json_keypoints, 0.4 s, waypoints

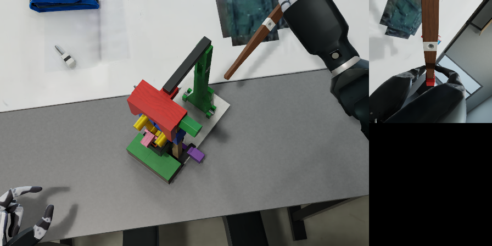R 628 -214 190, 84 1 -54, 43 58 69, 15, tips 19 95 171, 20 132 188, 2 93 123, -16 98 125, -34 101 121. L 318 250 156, 47 -88 -8, 76 36 53, 29, tips 11 91 169, 14 141 181, 20 94 118, 37 92 111, 53 94 119. Camera 182 26 1018, 27 -3 -96, -11 -99 0
{"right": {"points": [526.2, -214.8, 254.5, 619.9, -224.4, 178.0, 635.3, -203.8, 202.5], "thumb": [19.3, 95.4, 171.4], "index": [20.4, 131.7, 188.1], "middle": [1.7, 92.9, 122.9], "ring": [-16.2, 98.3, 124.7], "little": [-34.2, 100.8, 120.9]}, "left": {"points": [262.1, 355.2, 165.6, 337.3, 258.6, 169.6, 299.6, 240.8, 143.2], "thumb": [11.3, 90.8, 169.3], "index": [13.7, 140.6, 181.1], "middle": [20.0, 93.8, 117.8], "ring": [37.0, 92.0, 110.6], "little": [53.1, 93.9, 118.6]}}

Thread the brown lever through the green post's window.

{"right": {"points": [550.7, -224.1, 273.1, 661.2, -212.6, 226.6, 665.7, -203.5, 243.9], "index": [20.4, 131.4, 188.0], "ring": [-16.2, 98.4, 124.5]}, "left": {"points": [262.7, 355.9, 166.6, 339.5, 259.9, 171.0, 298.1, 240.6, 142.3], "thumb": [11.2, 91.6, 169.1], "index": [13.7, 140.2, 181.0]}}
